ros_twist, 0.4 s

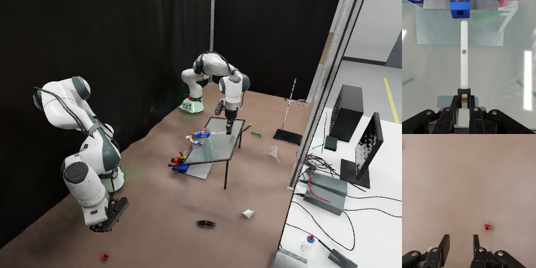R 390 -819 287, -4 14 -99, 4 -99 -14, 36. L 549 2 281, 0 1 -100, -19 98 1, 18. Camera 954 -1103 1122, -39 70 -60, 88 48 0

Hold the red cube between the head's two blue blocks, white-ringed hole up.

right_twist: {linear: {x: 0.003, y: -0.054, z: -0.010}, angular: {x: -0.10, y: 0.01, z: -0.05}}
right_gripper: {position: 0.035}
left_twist: {linear: {x: 0.001, y: 0.004, z: 0.004}, angular: {x: 0.00, y: -0.01, z: -0.01}}
left_gripper: {position: 0.000}
